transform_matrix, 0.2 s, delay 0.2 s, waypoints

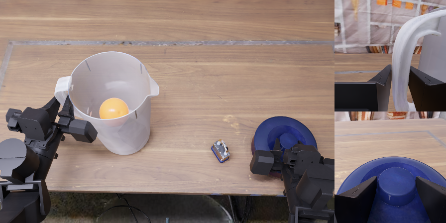R 405 -298 77, 91 -11 -39, -12 -99 -1, 46. L 476 228 189, 98 -21 -3, -21 -97 10, 15. Camera 152 1 794, 43 0 -90, 0 -100 0
right matrix: 0.389 -0.122 0.913 0.405 -0.058 -0.992 -0.108 -0.298 0.920 -0.011 -0.393 0.077; gripper: 0.046
left matrix: 0.045 -0.206 0.978 0.476 0.089 -0.974 -0.209 0.228 0.995 0.096 -0.025 0.189; gripper: 0.015

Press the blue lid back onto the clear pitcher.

right matrix: 0.379 -0.117 0.918 0.407 -0.052 -0.993 -0.106 -0.298 0.924 -0.008 -0.382 0.081; gripper: 0.002
left matrix: 0.049 -0.206 0.977 0.477 0.087 -0.974 -0.210 0.228 0.995 0.095 -0.030 0.188; gripper: 0.000
